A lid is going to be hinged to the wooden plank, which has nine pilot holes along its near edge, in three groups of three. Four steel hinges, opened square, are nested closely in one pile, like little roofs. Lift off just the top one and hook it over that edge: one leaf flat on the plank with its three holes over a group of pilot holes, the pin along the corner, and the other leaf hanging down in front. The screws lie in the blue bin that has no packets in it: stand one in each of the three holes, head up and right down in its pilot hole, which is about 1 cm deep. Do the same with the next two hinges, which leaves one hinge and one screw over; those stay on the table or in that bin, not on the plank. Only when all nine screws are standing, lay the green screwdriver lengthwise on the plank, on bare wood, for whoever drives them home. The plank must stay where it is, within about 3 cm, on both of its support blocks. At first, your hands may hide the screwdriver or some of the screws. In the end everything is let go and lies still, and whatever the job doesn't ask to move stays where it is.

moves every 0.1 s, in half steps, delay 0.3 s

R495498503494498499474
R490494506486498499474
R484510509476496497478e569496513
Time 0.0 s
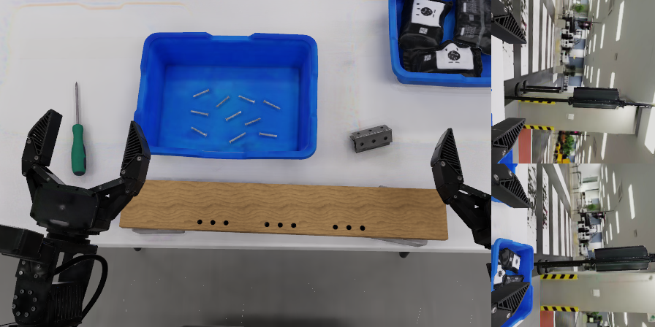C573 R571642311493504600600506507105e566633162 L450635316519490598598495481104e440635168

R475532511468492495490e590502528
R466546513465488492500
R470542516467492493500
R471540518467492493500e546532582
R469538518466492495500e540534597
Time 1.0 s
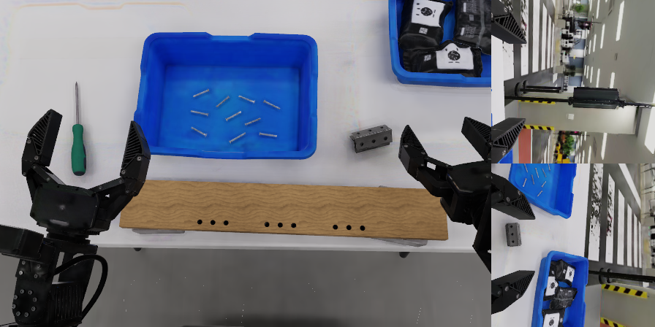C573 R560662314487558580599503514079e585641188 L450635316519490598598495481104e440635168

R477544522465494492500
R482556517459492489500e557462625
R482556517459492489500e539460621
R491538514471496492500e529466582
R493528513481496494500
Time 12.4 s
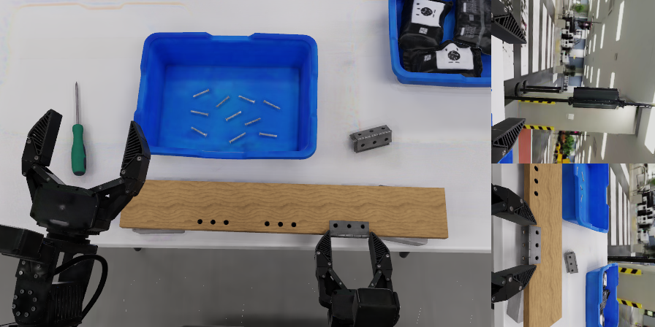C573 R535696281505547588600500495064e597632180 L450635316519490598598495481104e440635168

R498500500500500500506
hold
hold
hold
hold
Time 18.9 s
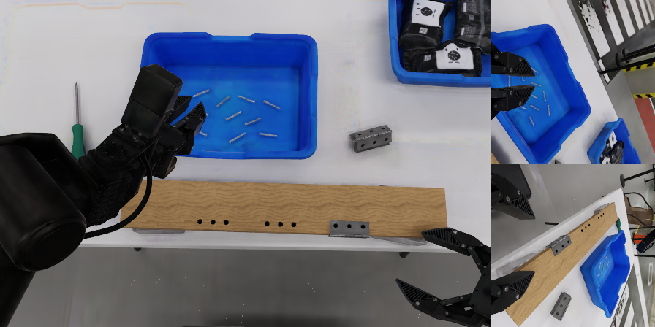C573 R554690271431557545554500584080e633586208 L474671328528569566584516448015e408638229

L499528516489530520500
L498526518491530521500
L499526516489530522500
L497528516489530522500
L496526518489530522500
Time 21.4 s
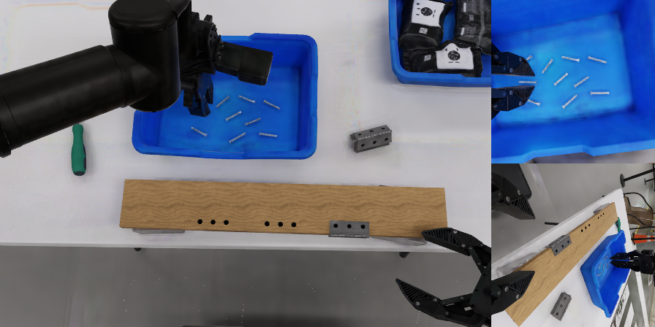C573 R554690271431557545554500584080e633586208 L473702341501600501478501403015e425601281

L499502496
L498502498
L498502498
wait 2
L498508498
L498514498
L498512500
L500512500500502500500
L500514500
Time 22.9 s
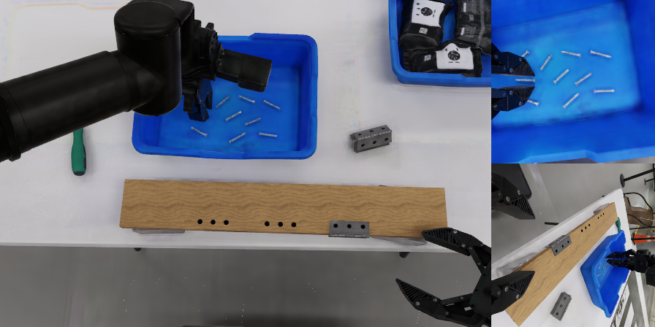C573 R554690271431557545554500584080e633586208 L472706340499600500477500403015e427603281

L502504500
L502504500
L502504500
L502504500
L503504503
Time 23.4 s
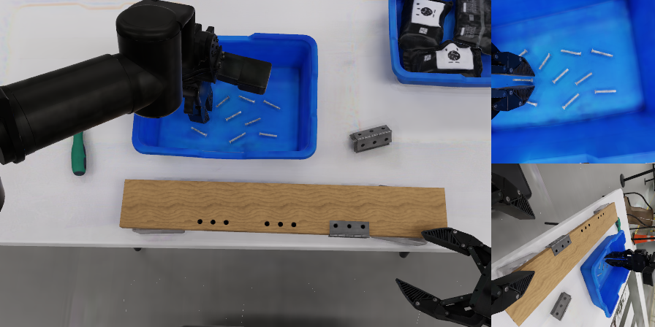C573 R554690271431557545554500584080e633586208 L472708340499600500477500403015e428604281

L503504503
L502504500
hold
L502504500
L502504502
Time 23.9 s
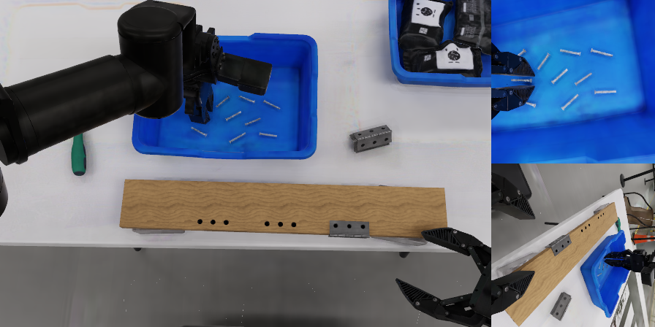C573 R554690271431557545554500584080e633586208 L472709340499600500477500403015e428604281

L502504502
L500500500
hold
hold
hold
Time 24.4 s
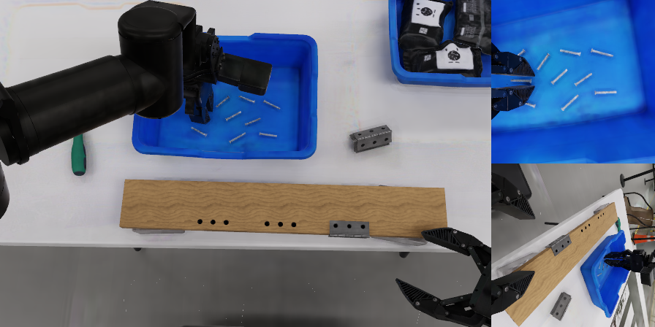C573 R554690271431557545554500584080e633586208 L473709340500600500477500403015e429605281

L498500502500500500495
L498500502500500500495
L500500502500500500494
L500500502500500500495
L500500502500500500495
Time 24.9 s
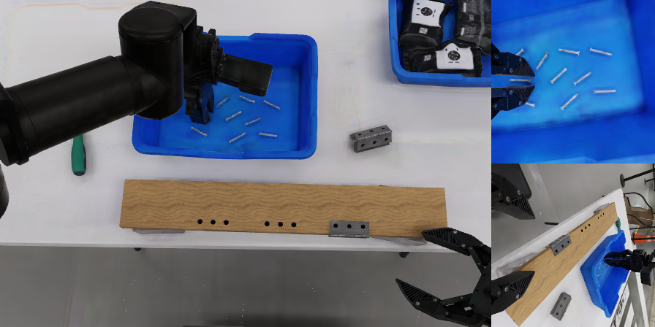C573 R554690271431557545554500584080e633586208 L473709340500600500476500403013e429605281

L500500502500500500495
hold
hold
hold
hold
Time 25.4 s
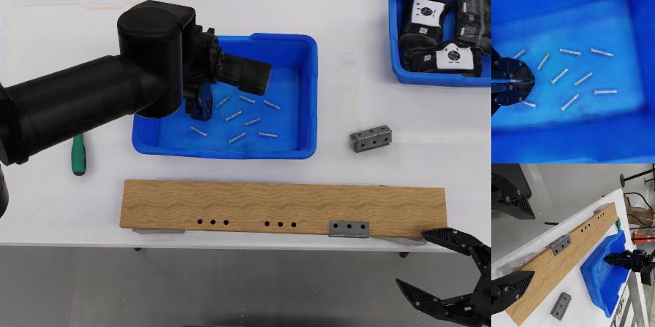C573 R554690271431557545554500584080e633586208 L472709340500600500476500403003e427604281

L502500500500500500506
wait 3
L505478497502500492500
L508454493501500486500
L514440491503500476500
L528440486503502468500
L529450478503502466500
L535458473503502466500
L535462469503500466500
L535464471505500466500
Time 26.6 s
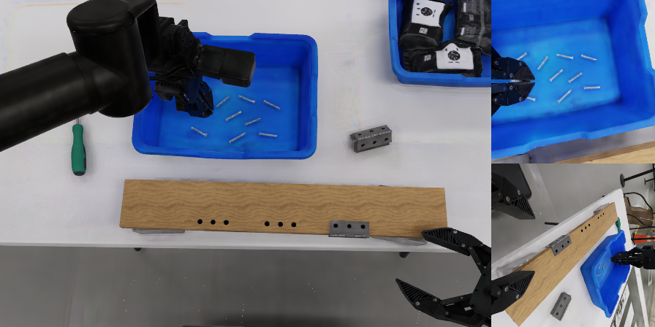C573 R554690271431557545554500584080e633586208 L475699338518598502477506403003e415601277

L535466469505500468500
L538468467503498468500
L540468468503496466500
L538472465503496466500
L539474463505494468500
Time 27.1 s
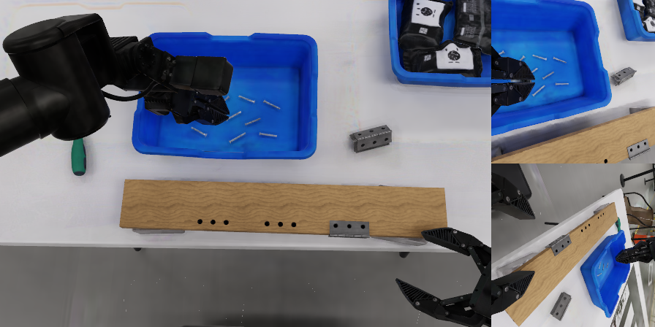C573 R554690271431557545554500584080e633586208 L484690331546588506481517403003e401602268

L539474463505494468500
L542476460503494466500
L542480460503492468500
L545484455501490467500
L548482451501490467500e491532459
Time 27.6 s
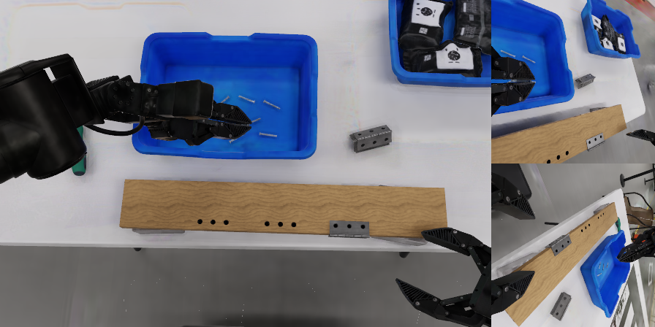C573 R554690271431557545554500584080e633586208 L494682323570570513493526404003e394606258

L546486449501488467500
L550486448499488467500
L549490445497488469500
L553488446499486469500
L554490442496486471500
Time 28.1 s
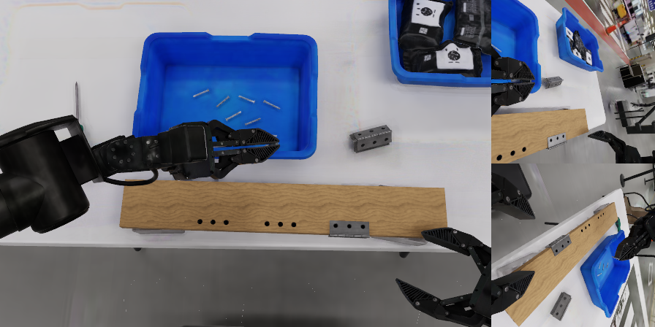C573 R554690271431557545554500584080e633586208 L506678312586546523511528405003e391613249

L554490440496488472500
L553490444495486474500
L553492444495486474500
L553496444495486476500
L552500448495484478500
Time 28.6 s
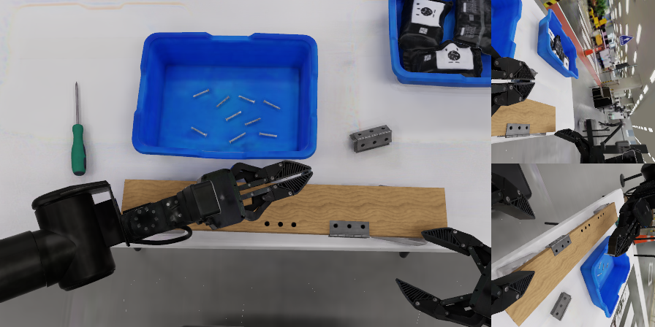C573 R554690271431557545554500584080e633586208 L519675299591523535531521407003e395622241

L554506450493482478500e550558451
L553512452492482480500e557558447
L531510472494488489500
L521518486496490491500
L520526494498486491500
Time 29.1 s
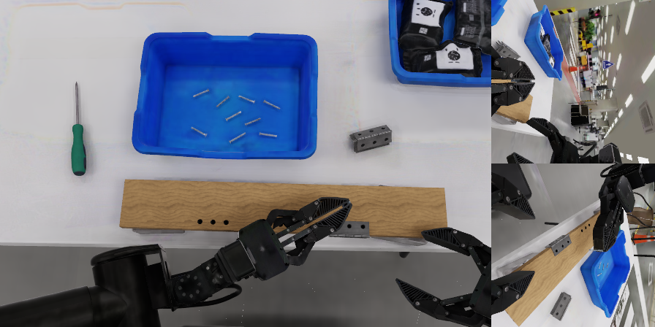C573 R554690271431557545554500584080e633586208 L533674287587506548548509413003e404635233

L523530487495488493500
L516524491497492495500
L511518498499496496500
L506518501498496498500
L503518503
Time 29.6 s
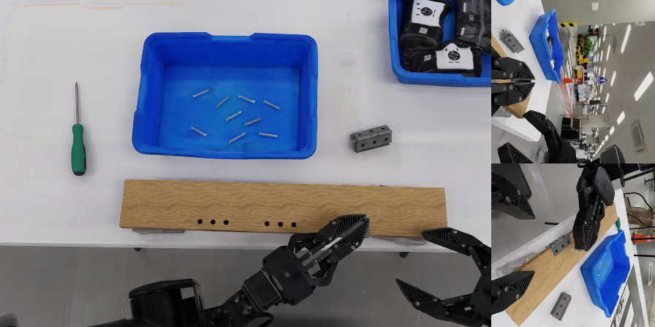C573 R554690271431557545554500584080e633586208 L539680283582501557557502418003e415642226

L503514503
L503512503500498498500
L503510503
L502508500
L500504502
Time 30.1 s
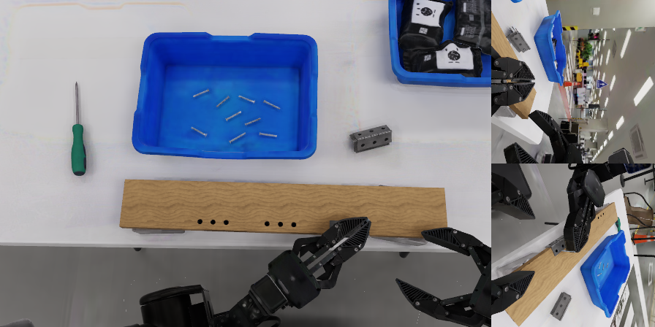C573 R554690271431557545554500584080e633586208 L540684283580500560560500420003e419645225

L502500500
L502500500
hold
hold
L502496500
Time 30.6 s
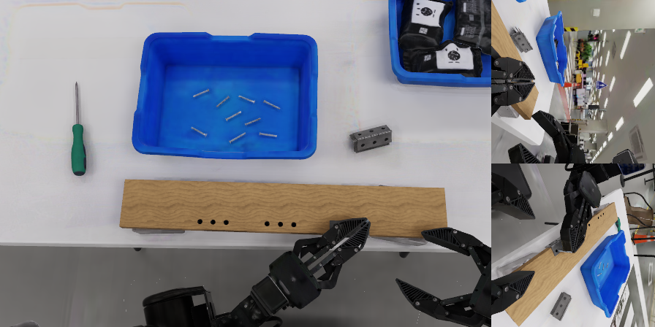C573 R554690271431557545554500584080e633586208 L540686283580500560560500420003e421646224

L502496500
hold
L502500498
L500504498
L500506498
L500506500
L500504500
L500504500
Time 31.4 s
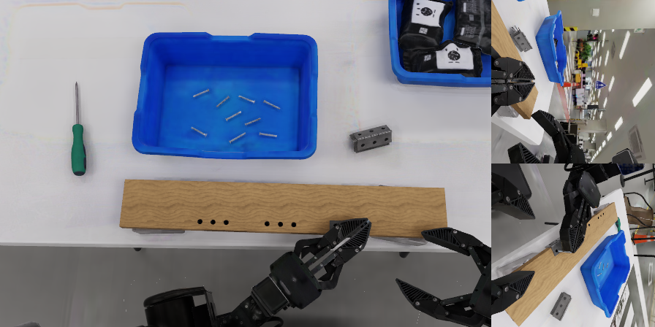C573 R554690271431557545554500584080e633586208 L540686283580500560560500420003e422646224

hold
hold
hold
hold
L498502500
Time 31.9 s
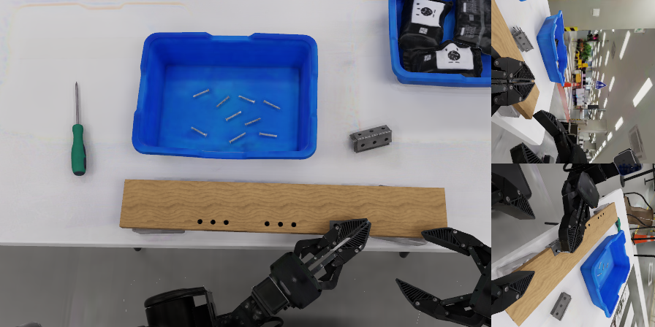C573 R554690271431557545554500584080e633586208 L540687283580500560560500420003e422646224

L497504497
L497504497
L498504500
hold
L500502500
L500502500
L500504500
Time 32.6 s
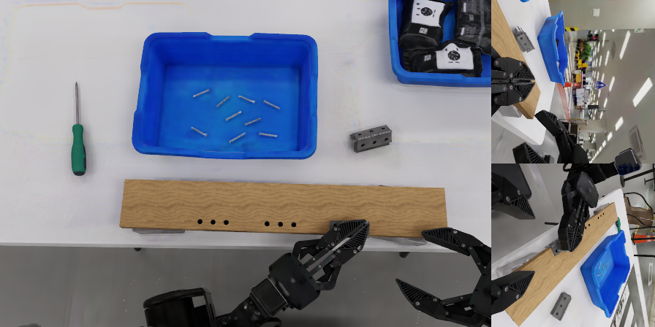C573 R554690271431557545554500584080e633586208 L540688283580500560560500420003e423646224

hold
L500504500
hold
L498504500
hold
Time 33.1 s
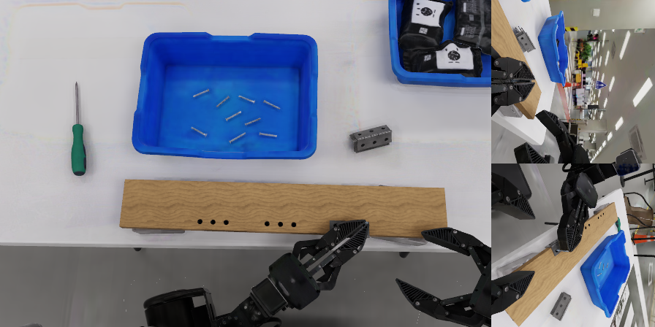C573 R554690271431557545554500584080e633586208 L540688283580500560560500420003e423646224

L500504500
hold
L500504500
hold
L500504500
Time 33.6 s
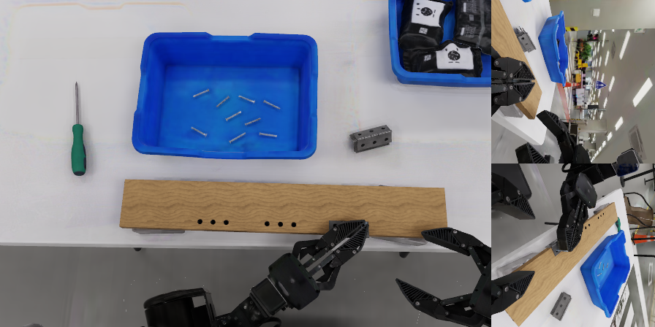C573 R554690271431557545554500584080e633586208 L540689283580500560560500420003e423646224

L500506500
L502506500
L502506500
L500506500
L500508500
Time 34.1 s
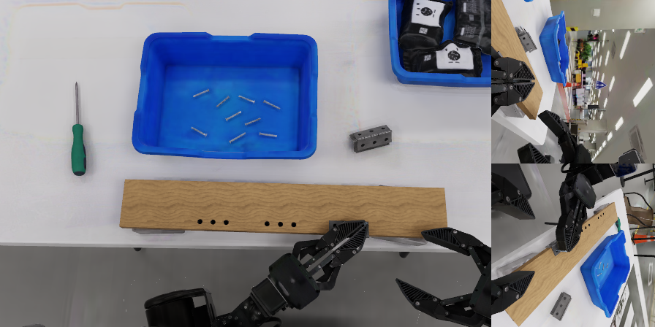C573 R554690271431557545554500584080e633586208 L540690283580500560560500420003e424647224

L500506500
hold
hold
hold
hold
